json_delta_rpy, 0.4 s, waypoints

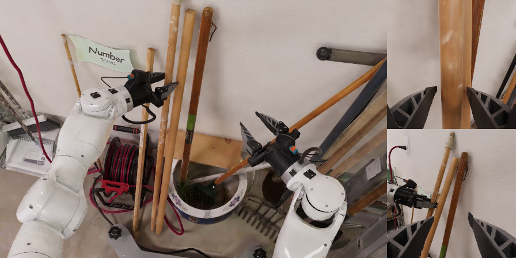R 542 -148 959, 74 66 -10, 67 -75 0, 51. L 707 99 855, 67 -68 -29, -67 -73 15, 46. Camera 100 -62 1784, 44 7 -90, 15 -99 0

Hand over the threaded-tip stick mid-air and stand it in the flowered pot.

{"right": {"position": {"x": 0.2, "y": -0.1, "z": -0.1}, "rotation": {"roll": 0.0, "pitch": 0.0, "yaw": 0.1}, "grip": 0.57}, "left": {"position": {"x": -2.1, "y": 0.9, "z": 1.8}, "rotation": {"roll": 0.0, "pitch": -0.3, "yaw": -0.2}, "grip": 0.00}}
